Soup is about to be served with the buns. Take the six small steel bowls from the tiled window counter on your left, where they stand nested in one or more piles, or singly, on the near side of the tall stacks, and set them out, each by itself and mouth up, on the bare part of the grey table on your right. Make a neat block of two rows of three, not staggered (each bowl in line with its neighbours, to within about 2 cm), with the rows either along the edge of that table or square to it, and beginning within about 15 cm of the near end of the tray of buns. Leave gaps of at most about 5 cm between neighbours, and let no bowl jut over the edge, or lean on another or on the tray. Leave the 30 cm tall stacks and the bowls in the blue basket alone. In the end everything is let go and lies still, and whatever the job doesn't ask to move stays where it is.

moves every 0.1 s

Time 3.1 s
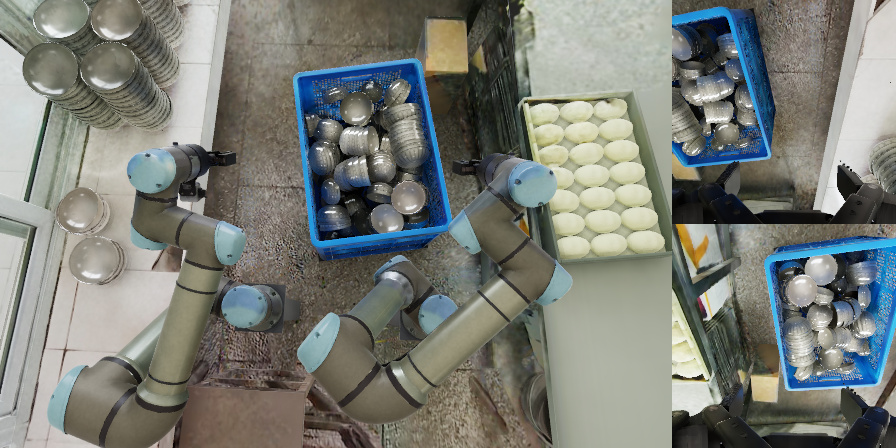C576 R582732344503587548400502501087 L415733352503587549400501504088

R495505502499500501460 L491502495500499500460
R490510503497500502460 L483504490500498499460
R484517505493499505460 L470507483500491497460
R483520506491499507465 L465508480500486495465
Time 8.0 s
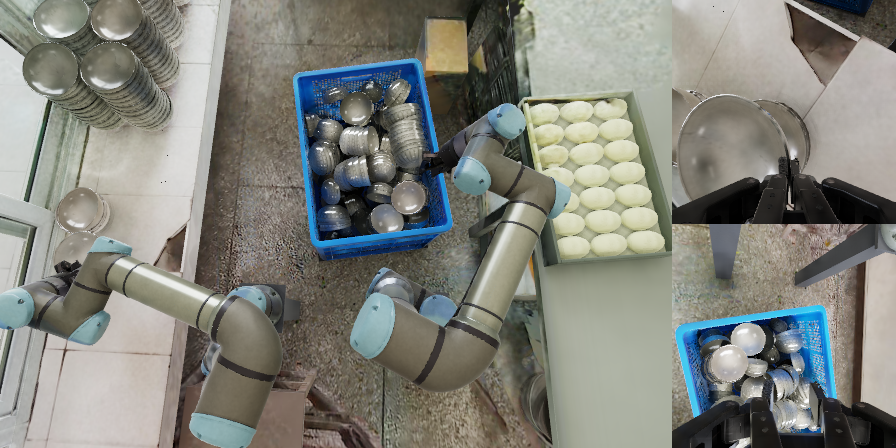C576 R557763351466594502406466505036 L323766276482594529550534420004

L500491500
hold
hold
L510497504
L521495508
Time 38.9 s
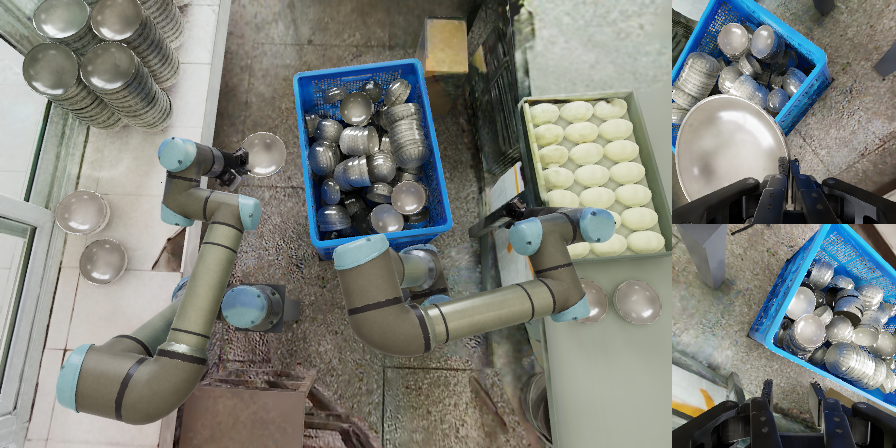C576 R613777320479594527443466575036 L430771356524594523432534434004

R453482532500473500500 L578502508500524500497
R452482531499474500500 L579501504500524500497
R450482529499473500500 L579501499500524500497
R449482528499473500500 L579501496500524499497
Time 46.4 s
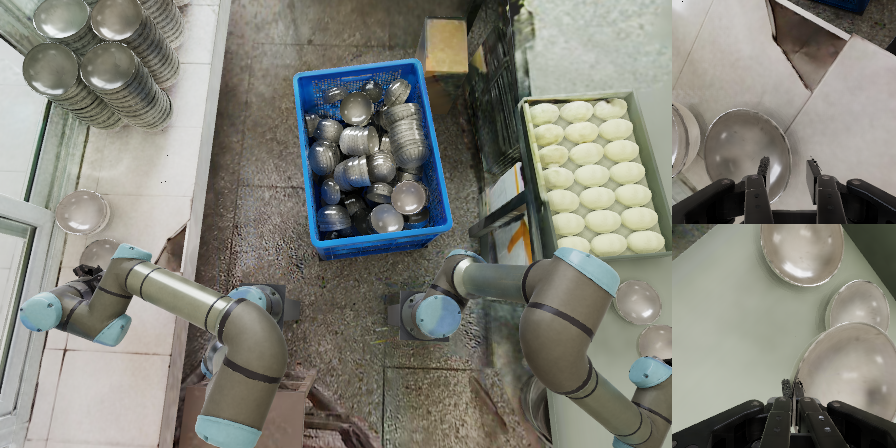C576 R716803215526594523569466564004 L326780274482594529550534420036

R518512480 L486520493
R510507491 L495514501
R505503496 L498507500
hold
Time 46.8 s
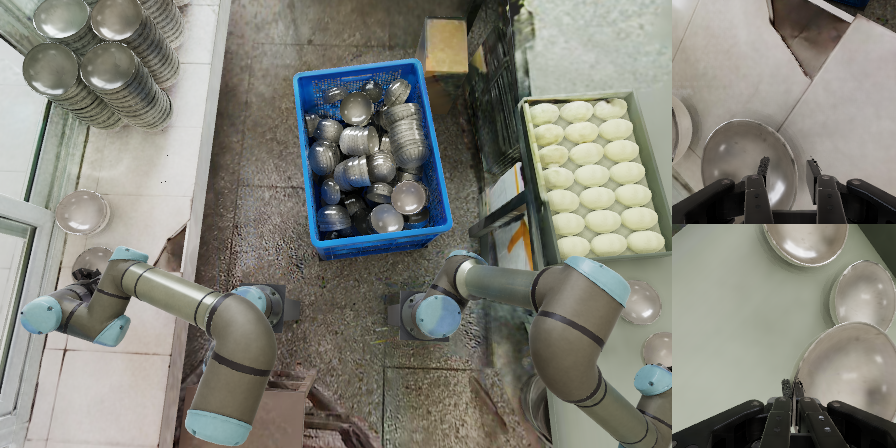C576 R720805211526594523570466563004 L324784273482594529550534421036

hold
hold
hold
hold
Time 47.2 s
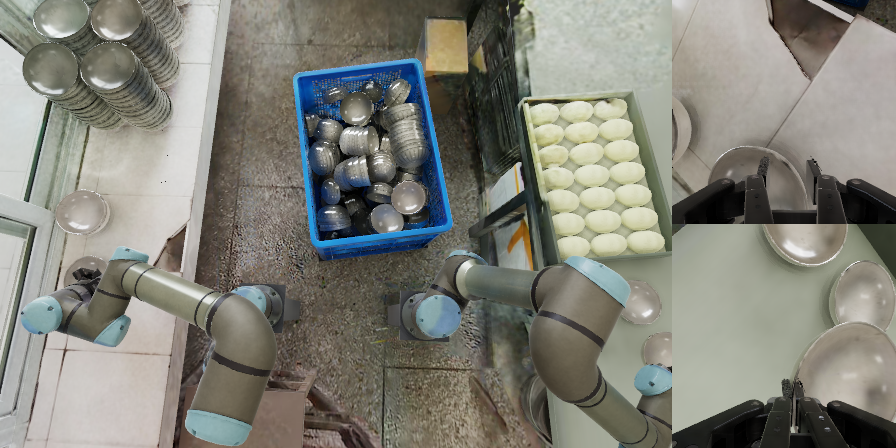C576 R720805211526594523569465563004 L324784273482594529550534421036

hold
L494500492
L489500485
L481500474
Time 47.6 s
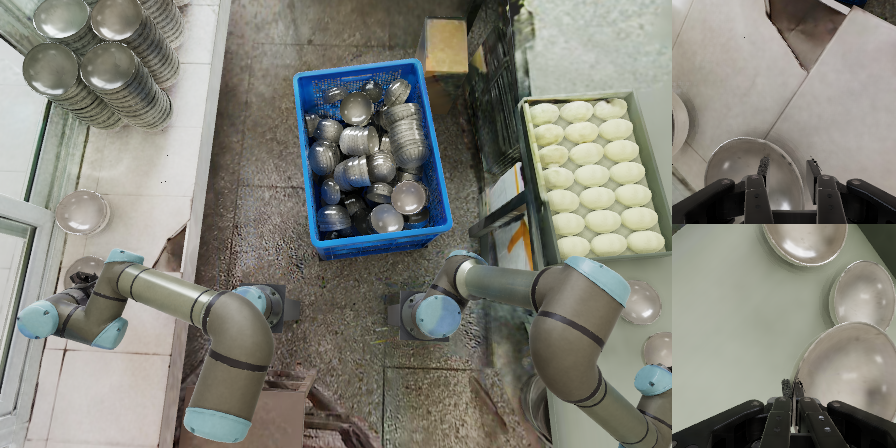C576 R720805211526594523569465563004 L322784270482594529550534421036

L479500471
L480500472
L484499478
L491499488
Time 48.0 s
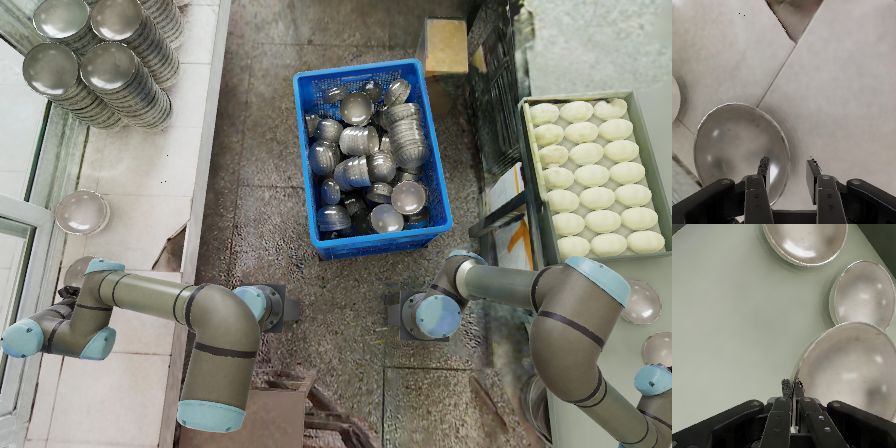C576 R720805211526594523569465563004 L315784261482594529550534421036

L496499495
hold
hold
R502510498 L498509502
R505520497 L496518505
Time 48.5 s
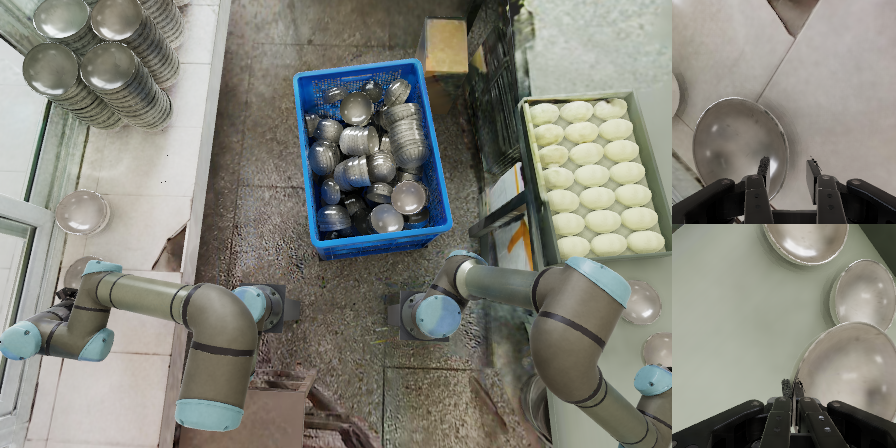C576 R720805211526594523569465563004 L314784260482594529550534421036

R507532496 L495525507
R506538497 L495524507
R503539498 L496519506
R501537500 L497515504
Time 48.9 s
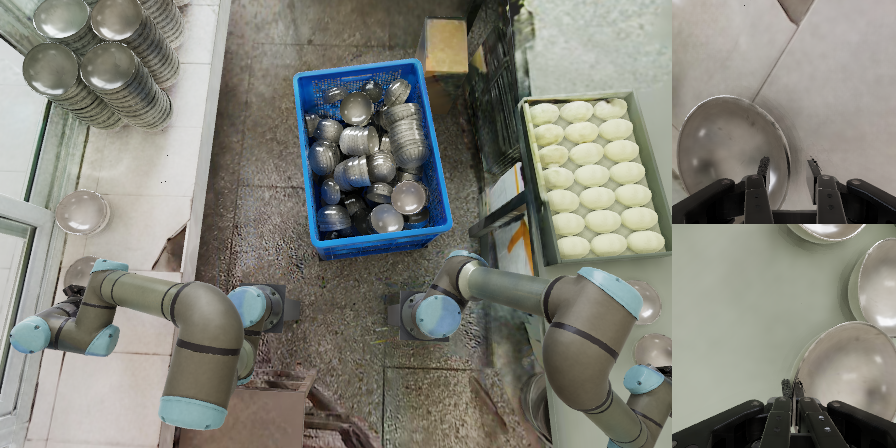C576 R723819209526594523569465563004 L312793263482594529550534421036

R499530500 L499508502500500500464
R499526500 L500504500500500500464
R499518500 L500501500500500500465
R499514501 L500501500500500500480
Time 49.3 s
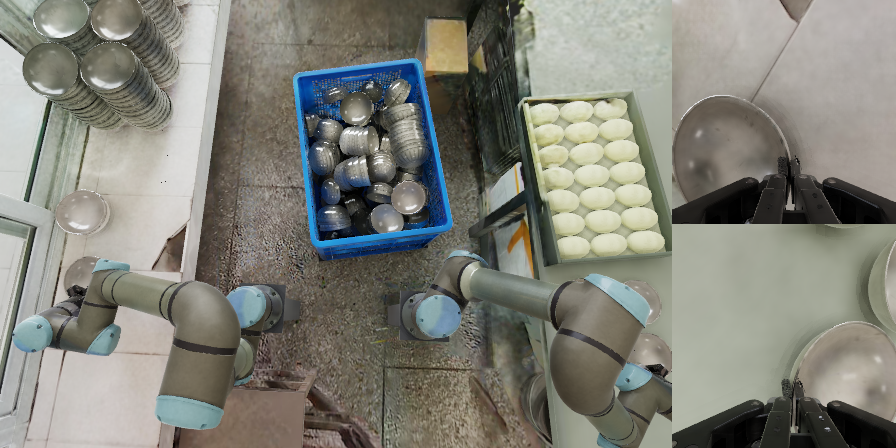C576 R723827209526594523569465563004 L312794263482594529550534421005

R499507501500500500533 L500501500500500500495
R499503501500500500533
R500501500500500500532 L501490500
R499501500500500500519 L502479500
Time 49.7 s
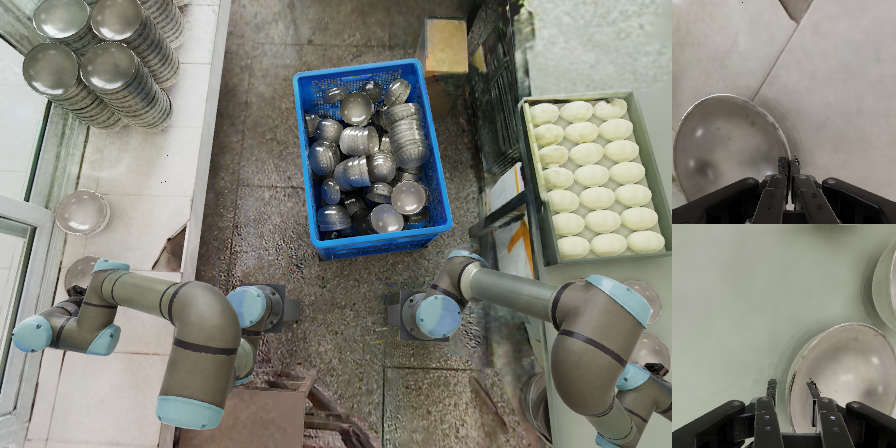C576 R723829209526594523569465563032 L312793263482594529550534421005

R497492498500500500507 L501463500
R494482496 L501456500
R492470493 L501458500
R492465491 L501464500
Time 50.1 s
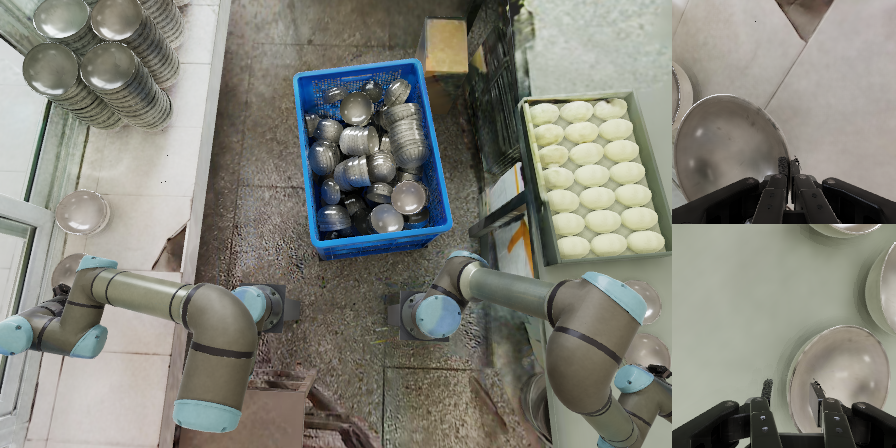C576 R720823208526594523569465563036 L313779263482594529550534421004

R493467491 L500480501
R493472493 L499490501
R496484496
R498492498
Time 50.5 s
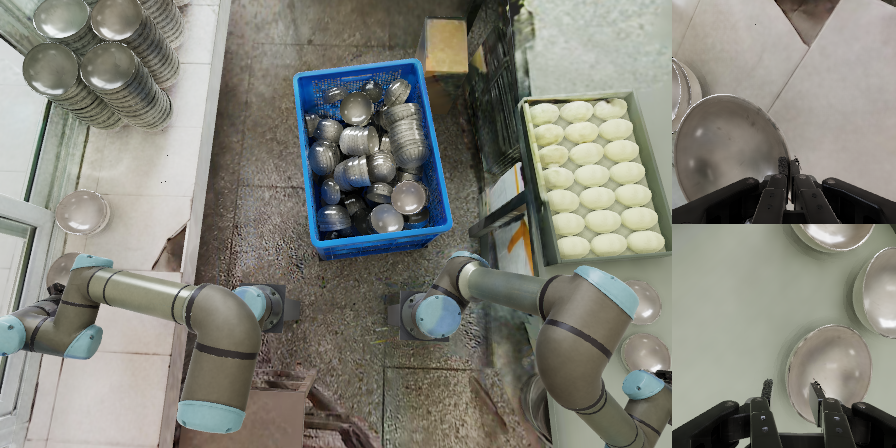C576 R718815206526594523569465563036 L313775263482594529550534421004

R500498499
R500498499
R501498499
R501498499
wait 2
